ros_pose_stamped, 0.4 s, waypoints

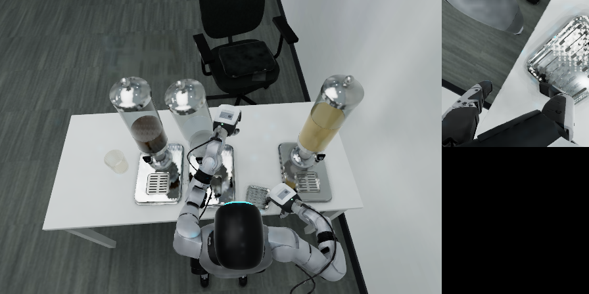R 190 -193 29, -14 6 -99, 84 53 -8, 67, tips 12 93 173, 10 180 179, -1 112 104, -22 117 102, -41 127 102. L 472 -33 252, 21 -46 -86, 92 -21 33, 30, tips 13 110 163, 20 162 176, 17 112 102, 38 117 97, 57 126 94. Camera -125 38 1145, 48 0 -87, -1 -100 0
right_pose: {position: {x: 0.1904, y: -0.1929, z: 0.0293}, orientation: {x: -0.482, y: -0.873, z: 0.006, w: 0.075}}
right_gripper: {position: 0.0669}
right_thumb: {thumb_x: 0.0116, thumb_y: 0.0926, thumb_z: 0.1730}
right_index: {index_x: 0.0095, index_y: 0.1799, index_z: 0.1787}
right_middle: {middle_x: -0.0013, middle_y: 0.1122, middle_z: 0.1045}
right_ring: {ring_x: -0.0219, ring_y: 0.1174, ring_z: 0.1019}
right_little: {little_x: -0.0411, little_y: 0.1271, little_z: 0.1019}
left_pose: {position: {x: 0.4724, y: -0.0335, z: 0.2525}, orientation: {x: 0.777, y: 0.572, z: -0.056, w: 0.257}}
left_gripper: {position: 0.0304}
left_thumb: {thumb_x: 0.0134, thumb_y: 0.1098, thumb_z: 0.1632}
left_index: {index_x: 0.0199, index_y: 0.1621, index_z: 0.1763}
left_middle: {middle_x: 0.0170, middle_y: 0.1116, middle_z: 0.1018}
left_ring: {ring_x: 0.0378, ring_y: 0.1169, ring_z: 0.0967}
left_little: {little_x: 0.0570, little_y: 0.1259, little_z: 0.0936}

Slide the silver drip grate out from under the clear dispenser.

right_pose: {position: {x: 0.1879, y: -0.1922, z: 0.0412}, orientation: {x: -0.483, y: -0.872, z: 0.003, w: 0.078}}
right_gripper: {position: 0.0638}
right_thumb: {thumb_x: 0.0116, thumb_y: 0.0923, thumb_z: 0.1730}
right_index: {index_x: 0.0095, index_y: 0.1801, index_z: 0.1787}
left_pose: {position: {x: 0.4802, y: -0.0175, z: 0.2585}, orientation: {x: 0.762, y: 0.591, z: -0.046, w: 0.260}}
left_gripper: {position: 0.0273}
left_thumb: {thumb_x: 0.0134, thumb_y: 0.1095, thumb_z: 0.1633}
left_index: {index_x: 0.0199, index_y: 0.1625, index_z: 0.1763}
